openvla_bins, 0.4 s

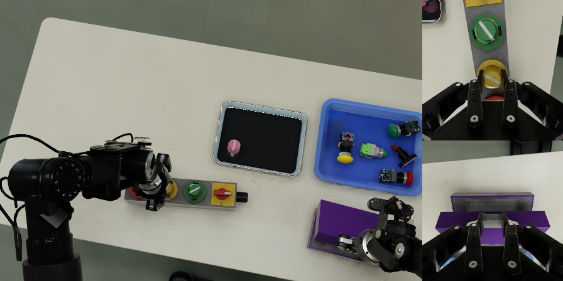R 342 254 1227, 0 25 97, -96 -26 6, 31. L -110 118 1291, 16 28 95, -19 95 -25, 33. Camera 1374, 0 -25 -97

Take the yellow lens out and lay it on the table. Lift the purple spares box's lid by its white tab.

131 120 124 126 127 127 135 128 128 128 129 106 46 57
